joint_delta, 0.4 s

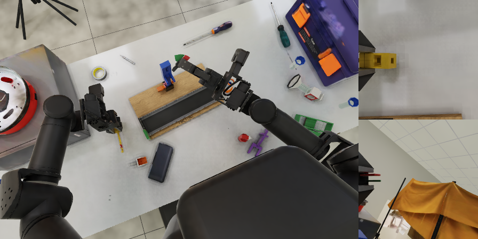R joints 9 -29 21 -110 -88 8 27, 418 -65 312, 66 68 32, 49 -8 -87, 18. L joints -44 38 -56 -64 125 74 64, 366 251 50, -19 -2 -98, -7 -100 3, 22. Camera 158 49 893, 18 -7 -98, -36 -93 0

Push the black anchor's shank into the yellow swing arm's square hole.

R500500500500500500500482 L483478486546465514476478
